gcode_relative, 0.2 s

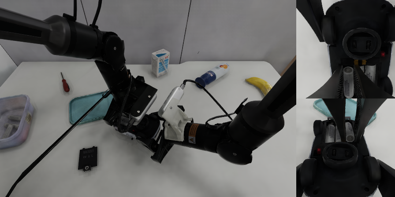R 243 -23 68, 45 75 -49, 87 -48 8, 80. L 283 20 79, -3 -21 -98, -87 49 -8, 13. Camera 3 -15 465, 66 -2 -75, -2 -100 1

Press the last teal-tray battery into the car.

T1 G91 G1 X-0.3 Y-0.9 Z0.1 A-0.2 B-0.1 C-0.2 S38.5
T2 G91 G1 X0.0 Y0.0 Z0.0 A0.0 B0.0 C0.0 S0.0
